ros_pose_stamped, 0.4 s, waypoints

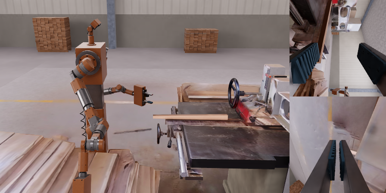R 112 -1080 13, 0 -49 -87, -1 87 -49, 5. L 430 -14 126, 75 -66 -1, 1 0 100, 57. Base. Camera 358 -1924 841, 1 94 -34, 100 -1 0
right_pose: {position: {x: 0.1120, y: -1.0803, z: 0.0134}, orientation: {x: 0.005, y: -0.967, z: 0.255, w: 0.003}}
right_gripper: {position: 0.0048}
left_pose: {position: {x: 0.4301, y: -0.0143, z: 0.1257}, orientation: {x: 0.646, y: 0.293, z: 0.287, w: 0.644}}
left_gripper: {position: 0.0568}
base: {forward: 0.0000, left: 0.0000, turn_left: 0.000}

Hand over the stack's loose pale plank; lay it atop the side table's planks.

right_pose: {position: {x: 0.1177, y: -1.0856, z: -0.0120}, orientation: {x: 0.009, y: -0.966, z: 0.258, w: -0.002}}
right_gripper: {position: 0.0055}
left_pose: {position: {x: 0.4301, y: -0.0144, z: 0.1257}, orientation: {x: 0.646, y: 0.293, z: 0.287, w: 0.644}}
left_gripper: {position: 0.0563}
base: {forward: 0.0000, left: 0.0000, turn_left: 0.001}
